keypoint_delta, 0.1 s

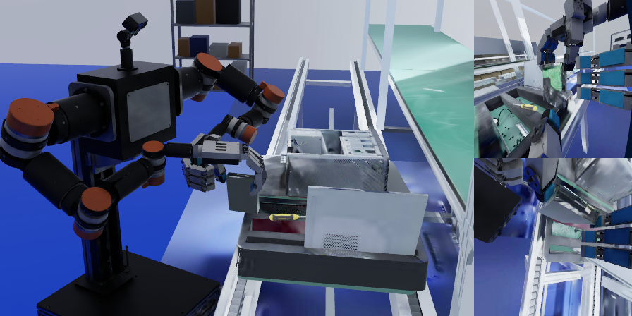R -5 664 1605, 4 99 11, -83 -3 55, 79, tips -99 -47 146, -134 -161 144, -91 -155 141, -63 -171 138. L -65 712 1727, 83 20 -53, -48 -23 -84, 54, tips -102 61 138, -108 129 141, -80 144 139, -49 153 132. Base. Head 26 43. Camera 935, 0 34 94, 100 0 0

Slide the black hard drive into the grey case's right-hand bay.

R495499506495499501501500494t500499500i500500500m500500500r500499500 L495504495501497500501497500t500500500i500500500m500500500r500500500 B500500500
